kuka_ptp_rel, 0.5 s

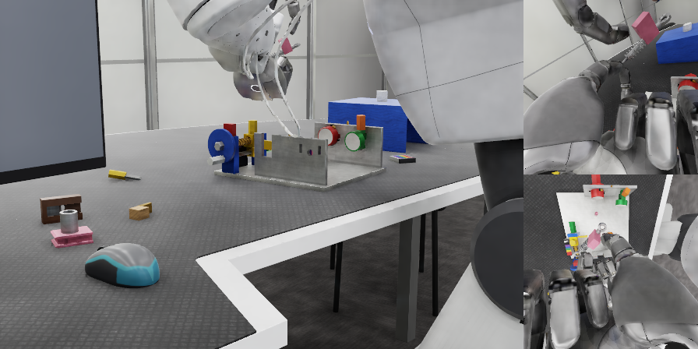R joints 134 -10 -35 88 -89 39 17, 428 -17 273, 5 -54 -84, -60 -69 41, 30, tips -52 -77 196, -49 -115 196, -28 -79 94, -8 -80 88, 11 -86 81. L joints 55 -51 21 106 43 -28 -21, 458 9 218, 49 -83 27, -18 -40 -90, 0, tips -42 94 183, -43 103 185, -26 85 90, -5 87 85, 13 92 75. Camera -397 926 251, 67 -72 -20, -73 -68 0

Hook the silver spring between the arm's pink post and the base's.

R: PTP_REL {A1 -0.51, A2 -0.37, A3 -0.44, A4 0.35, A5 -0.32, A6 -0.55, A7 -0.44}
R: GRIP(31.0)
